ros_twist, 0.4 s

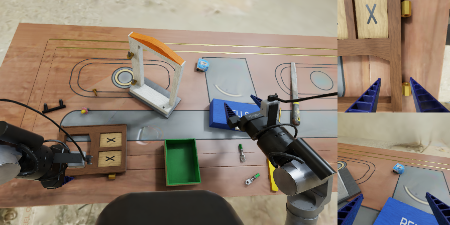R 441 -317 190, 93 25 -26, 27 -96 4, 103. L 246 251 56, 1 -26 -97, -100 -4 0, 50. Camera 141 -7 723, 43 -10 -90, -5 -99 9

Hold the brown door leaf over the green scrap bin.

right_twist: {linear: {x: 0.000, y: 0.000, z: 0.000}, angular: {x: 0.00, y: 0.00, z: 0.00}}
right_gripper: {position: 0.103}
left_twist: {linear: {x: -0.002, y: -0.019, z: -0.045}, angular: {x: 0.00, y: 0.02, z: 0.00}}
left_gripper: {position: 0.050}
